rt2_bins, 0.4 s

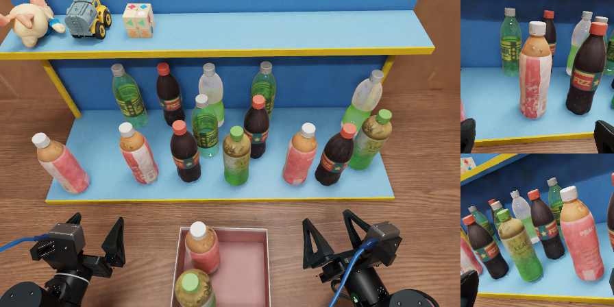R 235 -197 207, 95 31 0, 30 -90 -32, 93. L 252 231 184, 98 -15 -11, -15 -99 5, 83. Camera 24 -21 741, 56 0 -83, -2 -100 -1

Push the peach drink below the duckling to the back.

0 128 128 128 128 128 128 0 159 161 114 136 149 137 72
